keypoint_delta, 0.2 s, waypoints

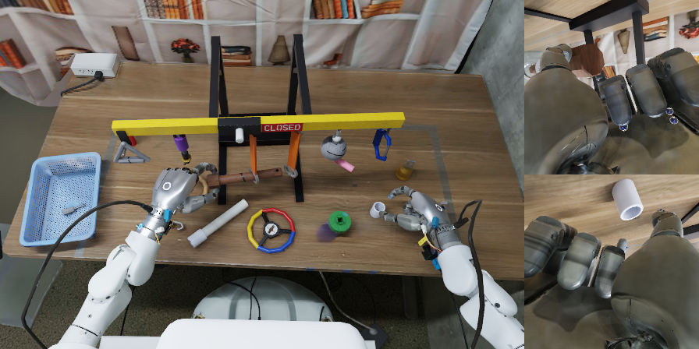R 340 937 437, -51 80 32, -54 -1 -84, 45, tips -59 -133 237, -57 -187 236, -27 -142 137, -6 -144 132, 16 -145 128. L -122 868 475, 55 68 48, -14 -50 86, 35, tips -50 147 227, -50 193 228, -21 153 128, -1 156 123, 20 157 118. Camera 1015, 0 87 50, 100 0 0

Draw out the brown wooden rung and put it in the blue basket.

R500500500502500504497500496t500499500i500500500 L463502494502511482496489520m500500500
